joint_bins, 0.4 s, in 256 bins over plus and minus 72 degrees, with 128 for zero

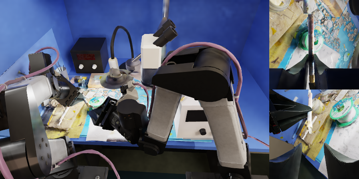R joints 71 114 31 78 26 48, 195 180 83, 71 70 -8, 46 -54 -71, 40. L joints 22 53 26 -17 19 -36, 261 253 97, 75 -5 -66, 49 -62 61, 9. Camera -246 -7 557, 77 9 -63, 8 -100 -4

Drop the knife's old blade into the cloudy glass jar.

124 125 133 120 124 128 118 128 128 128 128 128 128 0
